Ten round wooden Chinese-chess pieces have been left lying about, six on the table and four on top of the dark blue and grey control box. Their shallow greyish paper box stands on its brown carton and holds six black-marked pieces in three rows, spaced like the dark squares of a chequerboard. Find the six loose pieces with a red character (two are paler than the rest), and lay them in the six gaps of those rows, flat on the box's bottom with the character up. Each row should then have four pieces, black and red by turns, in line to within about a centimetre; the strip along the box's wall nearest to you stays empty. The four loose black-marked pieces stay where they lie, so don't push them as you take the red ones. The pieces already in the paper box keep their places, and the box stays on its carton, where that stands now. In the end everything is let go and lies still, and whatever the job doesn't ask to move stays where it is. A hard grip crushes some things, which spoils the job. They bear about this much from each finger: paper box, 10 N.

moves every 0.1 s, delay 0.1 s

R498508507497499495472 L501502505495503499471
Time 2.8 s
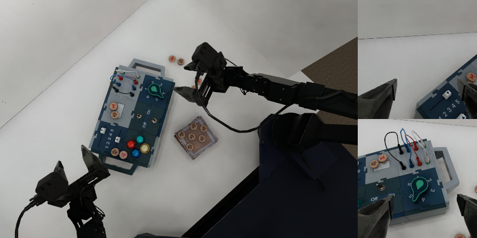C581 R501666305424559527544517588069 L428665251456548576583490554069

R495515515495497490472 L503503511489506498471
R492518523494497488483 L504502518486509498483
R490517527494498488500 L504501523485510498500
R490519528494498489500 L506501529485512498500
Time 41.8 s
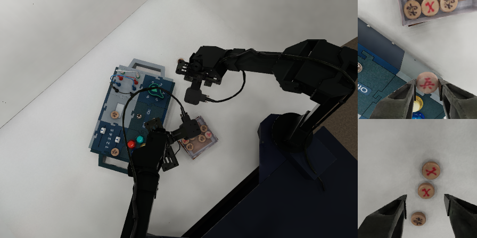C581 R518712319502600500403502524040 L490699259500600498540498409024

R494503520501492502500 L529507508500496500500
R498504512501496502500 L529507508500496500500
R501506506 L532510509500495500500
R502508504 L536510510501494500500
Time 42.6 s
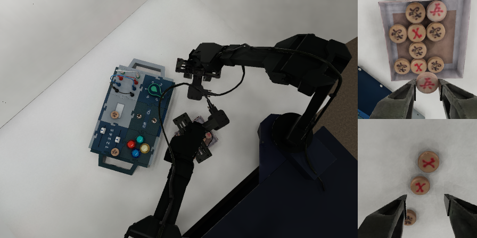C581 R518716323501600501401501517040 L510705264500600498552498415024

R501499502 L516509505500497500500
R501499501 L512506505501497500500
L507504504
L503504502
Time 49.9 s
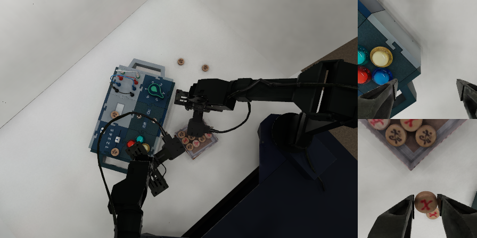C581 R517706292500600500402500518024 L476693241501600499554499416068

R500505476 L477494488
R500505479 L479496489
R500504485 L486498492
R502506490 L489498493
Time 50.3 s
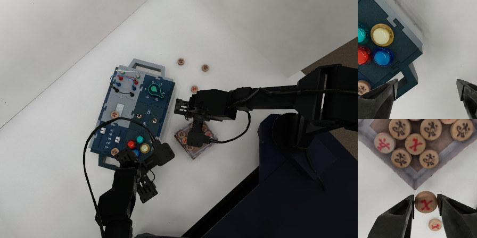C581 R516707285500600500402500518024 L470691238501600499555499416068

R503508495 L491499494
R504508496 L490499494
R504509496 L490499494
R504510495 L491499494
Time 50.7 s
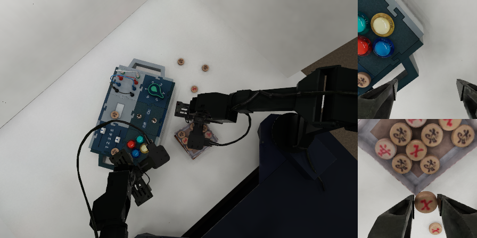C581 R517708284499600500402499518024 L467690236501600499554499416068

R505511495 L491499494
R505511495 L493499495
R505509496 L495500496
R504507497 L497501498
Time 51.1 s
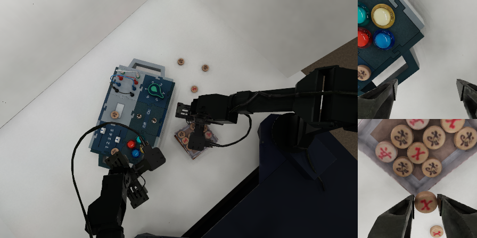C581 R517709284498600501402498518024 L465690235501600499555499416068

R504507497 L498501498
R503506497 L498501498
R503506497 L498501499
R503505497 L499501499
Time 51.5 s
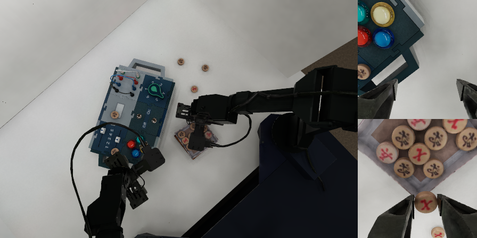C581 R518710283499600500402499518024 L465690235501600499555499416068

R501503498
hold
hold
hold
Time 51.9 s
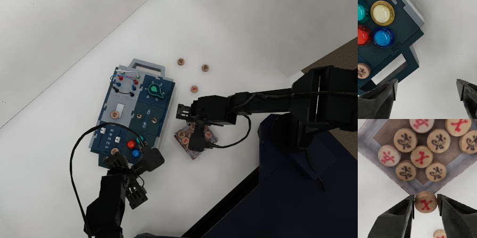C581 R518711283500600500402500519024 L465690235501600499555499416068

hold
R502501496
R504502493
R503501494
R500501497
R499502500
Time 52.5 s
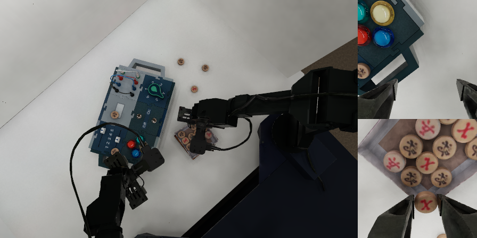C581 R519712281501600500402501518024 L465690235501600499555498416068

R499503500
R500503500
R500504500
R500506500
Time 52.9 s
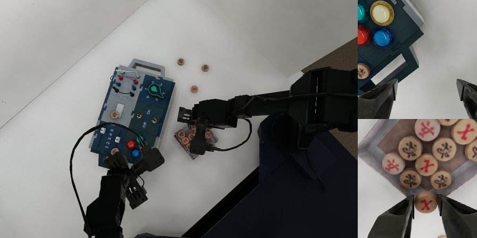C581 R519713281500600500402500519024 L465690235501600499555498416068

R499506501
R500506501
R500504500
hold
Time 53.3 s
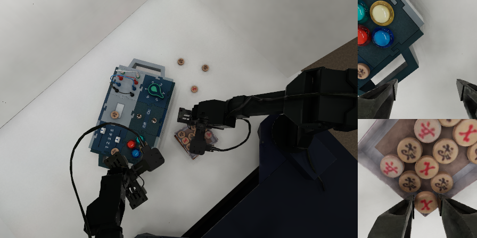C581 R519715281500600500402500519024 L465690235501600499555498416068

hold
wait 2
R500502501
R500505501
R500505500
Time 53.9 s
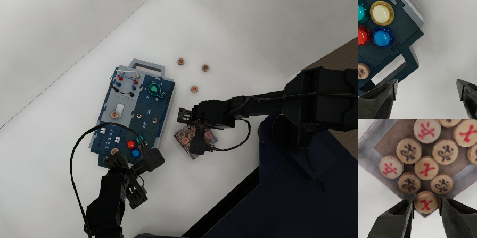C581 R519716281500600500402500519024 L465690235501600499555498416068

R500503500
hold
hold
hold
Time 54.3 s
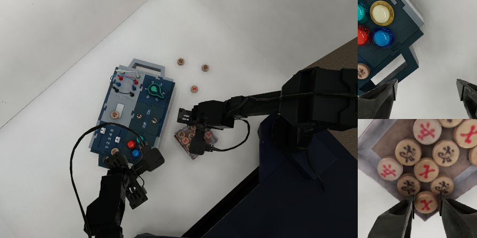C581 R519716280500600500402500519024 L465690235501600499555498416068

hold
hold
R500500501500501499504
hold
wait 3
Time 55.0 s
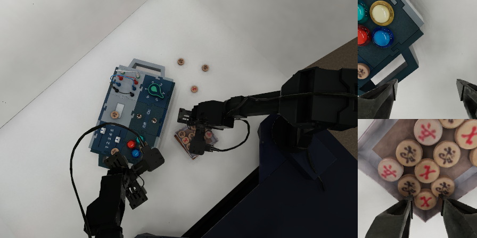C581 R519717280501600500402501519027 L465690235501600499555498416068

hold
R498486498
R498472496
R494469511501497502500
R491473526501494502500
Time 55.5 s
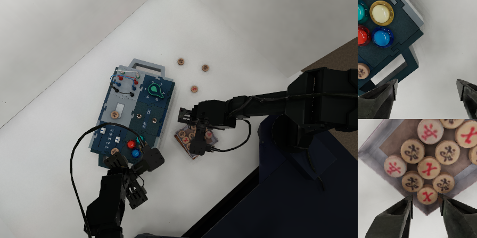C581 R520711280502600500402502518027 L465690235501600499555498416068

R492484526500496502500
R492490531500497502500
R490495535500496502500
R490498542500496502500
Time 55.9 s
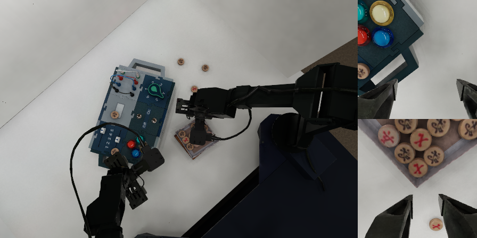C581 R517707290501600500401501511027 L465690235501600499555498416068

R494499530
R494502529500498501514
R492504532500495500514
R492505538500496500508
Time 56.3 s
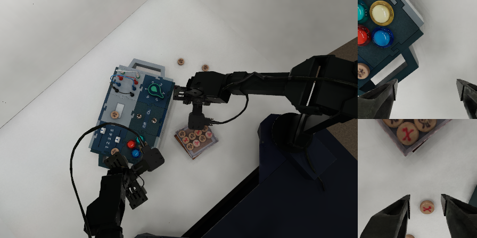C581 R515708301501600500400501507039 L465690235501600499555498416068

R495503530
R495505523501497501500
R495507520501495501500
R495508519500496501500
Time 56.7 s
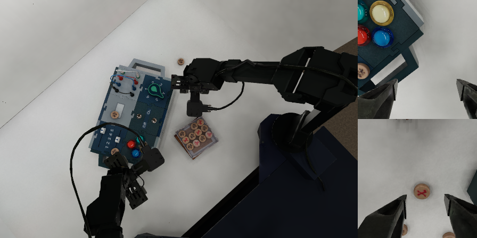C581 R514711310502600500400502503040 L465690235501600499555498416068

R495506518500497501500
R496504515
R498504509
R500504506
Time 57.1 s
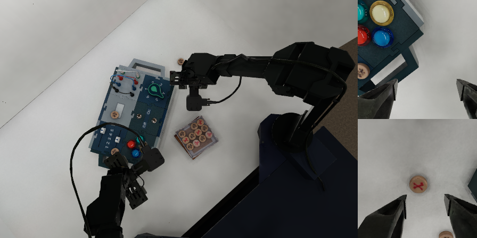C581 R513713314502600500400502500040 L465690235501600499555498416068

R502506503
R503506502
R505507501
R505505500
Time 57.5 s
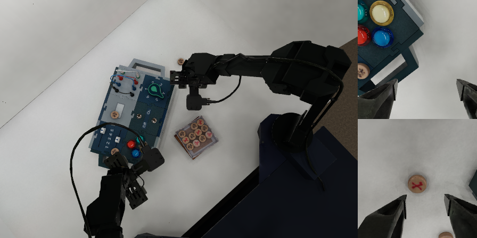C581 R513715315501600500400501500040 L465690235501600499555498416068

R504503500
R503501501
R503501501
R502500501
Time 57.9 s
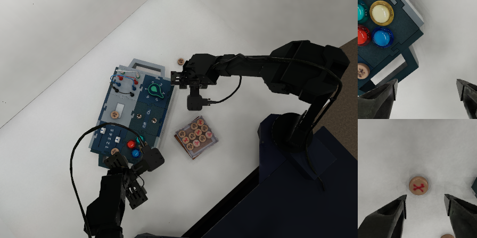C581 R514716315501600500400501500040 L465690235501600499555498416068

hold
hold
hold
R503506500
R505512500
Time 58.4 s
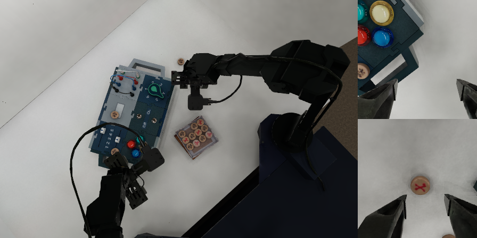C581 R514716315501600500400501500040 L465690235501600499555498416068

R505514500
R503511500
R502510500
R501509500
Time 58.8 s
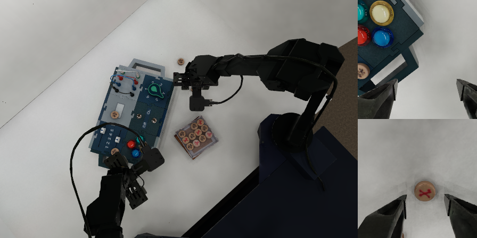C581 R515720315501600500400501500040 L465690235501600499555498416068

R500509500
R500508499
R500507500
R500507500
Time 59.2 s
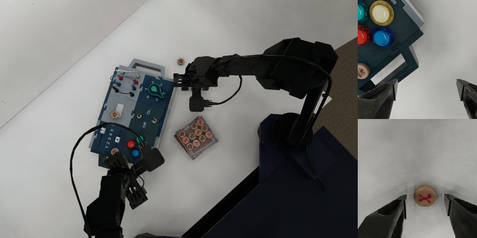C581 R515723315501600500400501500040 L465690235501600499555498416068

R500505500
R500503500
R501502499
hold
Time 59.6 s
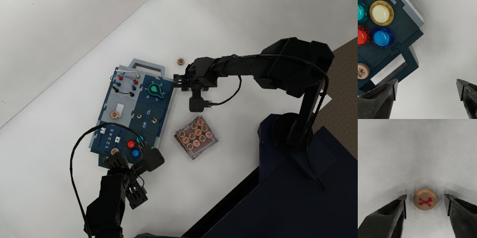C581 R515724315500600500400500500040 L465690235501600499555498416068

hold
hold
R500500500500500500478
R500500500500500500478
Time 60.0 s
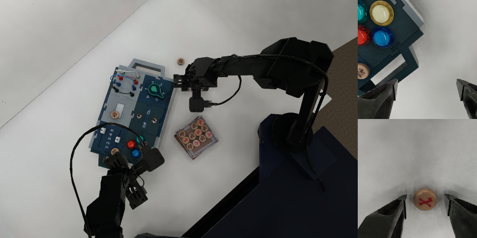C581 R515724315501600500400501500032 L465690235501600499555498416068

R500500500500500500487
R500500500500500500495
R500500500500500500495
R500500500500500500495
R500486500500500500505
R500473500
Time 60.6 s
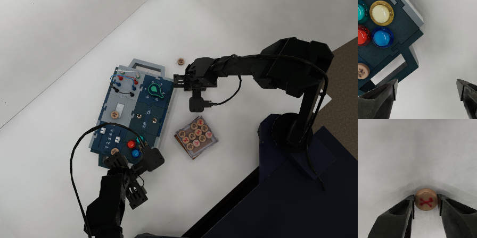C581 R516724315501600500400501500024 L465690235501600499555498416068

R496466490501493501500
R492466481501486501500
R488472469501483501500
R487477463501483501500
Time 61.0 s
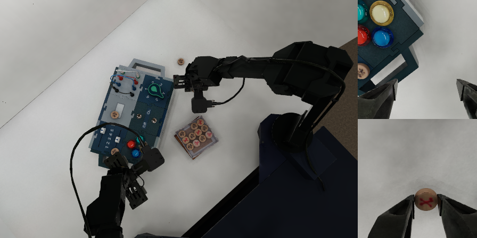C581 R515714310502600500401502489024 L465690235501600499555498416068

R488482465500485501500
R489485464500486501500
R489486463500486501500
R488486464500487502500
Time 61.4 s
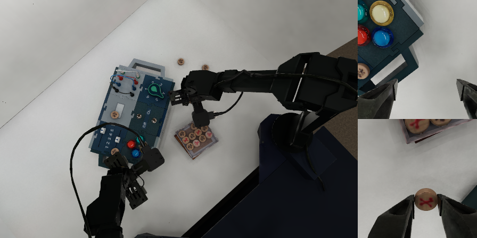C581 R512710298502600500404502473024 L465690235501600499555498416068

R488488463500486502500
R489490463500486501500
R489491465500487501500
R492492477500491501500
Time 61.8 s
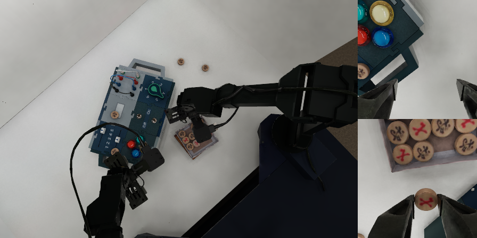C581 R509708285502600500409502458024 L465690235501600499555498416068

R492495482500492502500
R491497483500491502500
R490499482500490502500
R491500484500491502500
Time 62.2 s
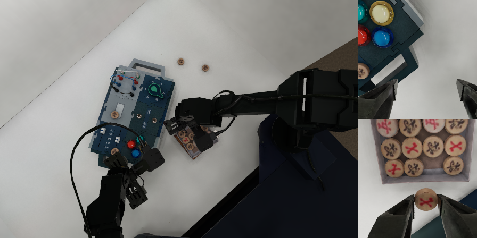C581 R508708280502600500414502449024 L465690235501600499555498416068

R492499489500493502500
R495502493500496501500
R497504495
R498506495
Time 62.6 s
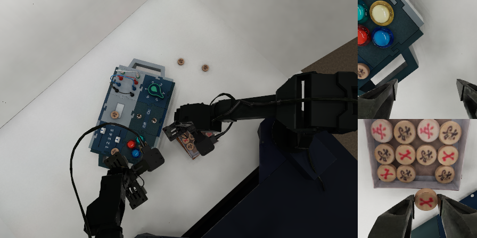C581 R507708278501600501416501445024 L465690235501600499555498416068

R500507495
R502508494
R502506496
R501504496
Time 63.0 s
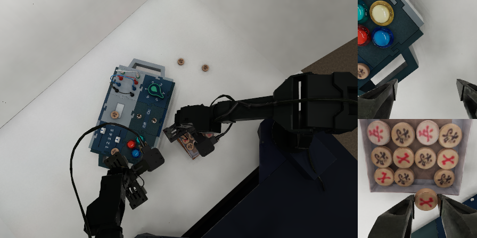C581 R507711277501600501417501445024 L465690235501600499555498416068

R500502497
R499501497
R499501497
R499501497
R499500497
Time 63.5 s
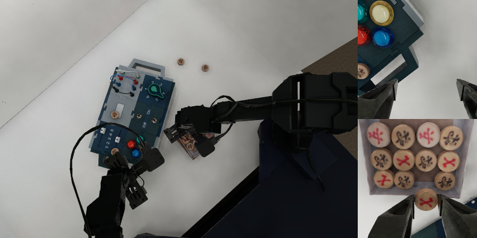C581 R507711277501600501417501444024 L465690235501600499555498416068

hold
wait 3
R503500498
R506501496
R506501496
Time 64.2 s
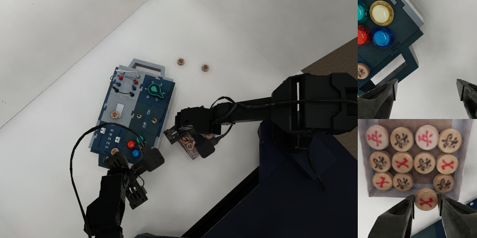C581 R508712276501600501417501444024 L465690235501600499555498416068

R503501497
R502502499
R501502500
R502502500
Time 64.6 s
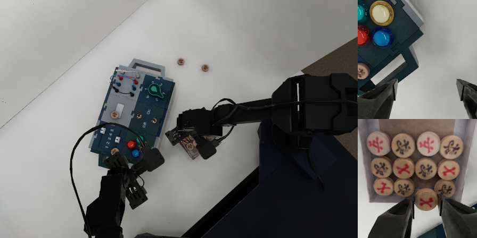C581 R508712275501600501417501444024 L465690235501600499555498416068

R502505500
R503508500
R503508500
R503507500
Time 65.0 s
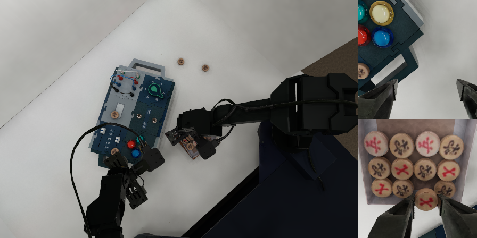C581 R508714275500600501417501444024 L465690235501600499555498416068

R503505500
R503503500
R503502500
R503501500
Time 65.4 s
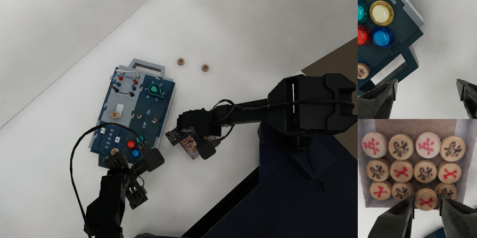C581 R508715275501600500417501444024 L465690235501600499555498416068

R503501500
R502501500
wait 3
R501500500
R502500500
hold
R500500501
R499500501
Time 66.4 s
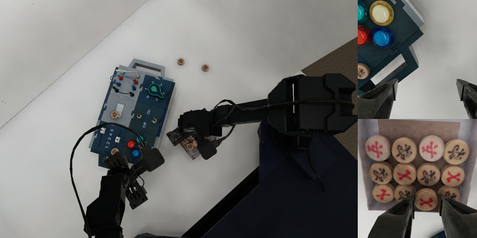C581 R509715275501600500417501444024 L465690235501600499555498416068

R500501501
R500504501
R500507501
R500506501
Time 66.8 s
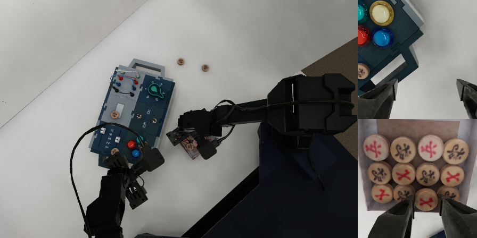C581 R509716275500600500417501444024 L465690235501600499555498416068

R500503500
hold
hold
hold
R501500501500500500514
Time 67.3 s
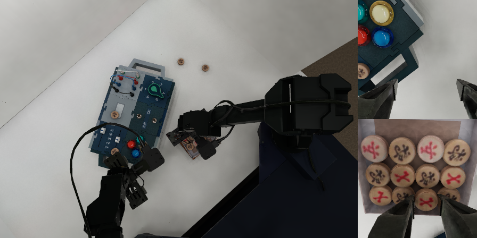C581 R509717275501600500417501444024 L465690235501600499555498416068

R501500501500500500505
hold
hold
hold
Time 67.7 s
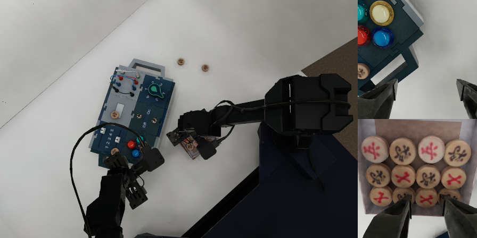C581 R509717275501600500417501444029 L465690235501600499555498416068

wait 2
R500486500
R500473500
R505464495
R508461491
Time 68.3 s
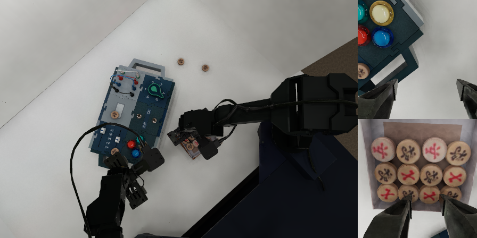C581 R511711275502600500417502444029 L465690235501600499555498416068

R509472489500500502540
R508484489500500501540
R506493491500500501527
R505495492500500501508
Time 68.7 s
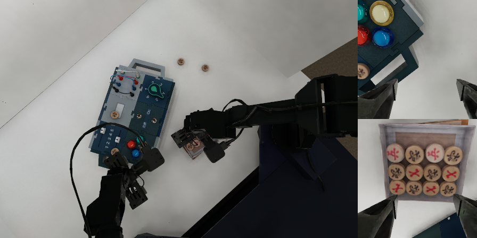C581 R514704272501600501417501445067 L465690235501600499555498416068

R505495493
R504494493
R503495494
R501496495
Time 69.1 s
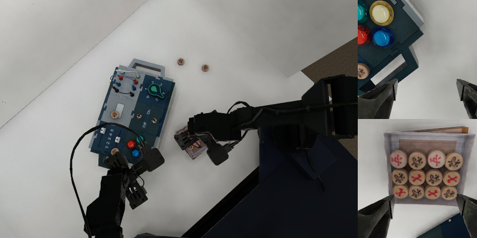C581 R516703271501600501417501445068 L465690235501600499555498416068

R500497496
R499498497
R499498497
R499498497
R499498497
R499499498
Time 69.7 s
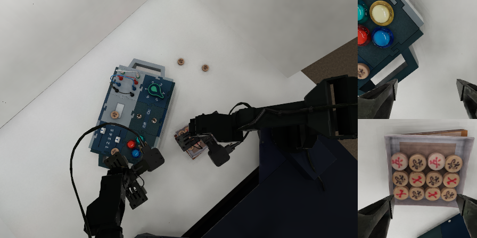C581 R516703270501600501417501445068 L465690235501600499555498416068

hold
hold
hold
hold
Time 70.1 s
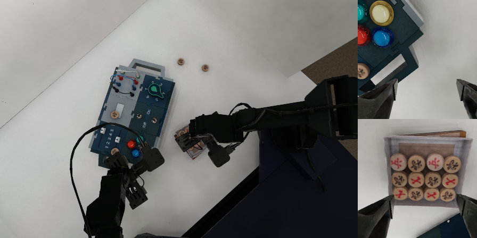C581 R516703270500600501417501445068 L465690235501600499555498416068

hold
hold
hold
hold
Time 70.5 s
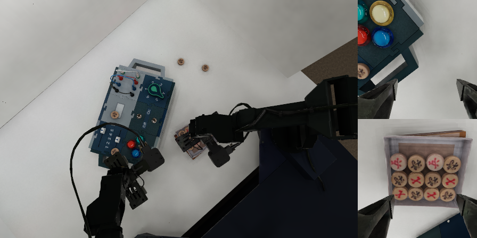C581 R516703270500600501417501445068 L465690235501600499555498416068

hold
hold
hold
hold
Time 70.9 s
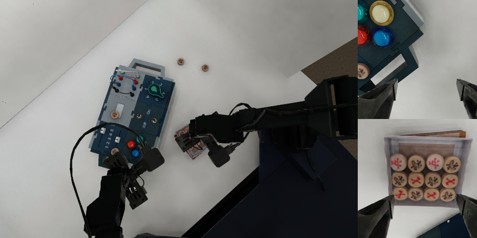C581 R516703270501600501417501445068 L465690235501600499555498416068

done
